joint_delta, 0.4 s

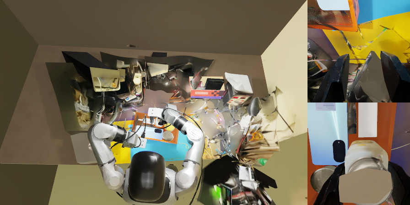R joints -87 -31 79 24 36 46 54, 332 -35 78, 1 25 -97, 100 -8 -1, 45. L joints -121 48 -114 -42 -95 69 14, 215 136 100, 27 20 -94, -95 19 -24, 35. Camera -12 -14 1113, 40 2 -92, 5 -100 0

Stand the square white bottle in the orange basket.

R525519509531489475492490 L500500500500500500500501
